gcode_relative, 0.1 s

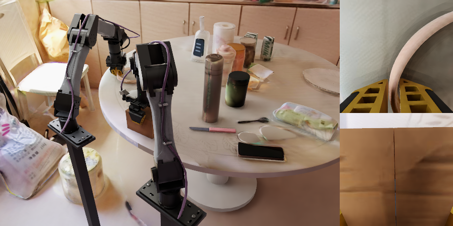R 208 46 61, 0 2 -100, 99 12 0, 72. L 428 474 18, 12 13 -99, 59 -81 -3, 9. Camera -427 -637 730, 61 54 -57, 66 -75 0

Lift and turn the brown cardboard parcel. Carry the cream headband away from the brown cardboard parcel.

T1 G91 G1 X0.0 Y0.0 Z0.0 A0.0 B0.0 C0.0 S55.8
T2 G91 G1 X0.0 Y0.0 Z0.0 A-0.3 B-0.2 C0.0 S0.0
